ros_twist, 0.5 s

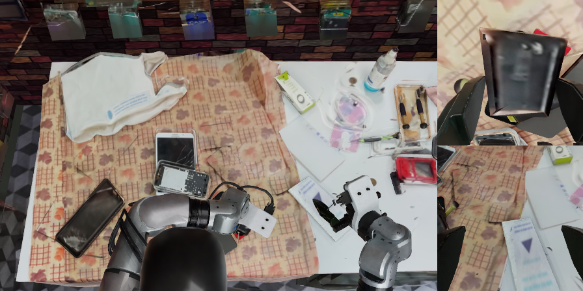R 242 -290 180, 72 37 -59, 41 -91 -8, 82. L 236 -91 39, 6 -10 -99, -85 51 -10, 62. Camera -5 -28 1027, 40 -2 -92, -4 -100 0

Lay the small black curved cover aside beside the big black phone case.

right_twist: {linear: {x: 0.000, y: 0.000, z: 0.000}, angular: {x: 0.00, y: 0.00, z: 0.00}}
right_gripper: {position: 0.082}
left_twist: {linear: {x: -0.002, y: 0.041, z: 0.083}, angular: {x: 0.01, y: 0.01, z: 0.10}}
left_gripper: {position: 0.022}
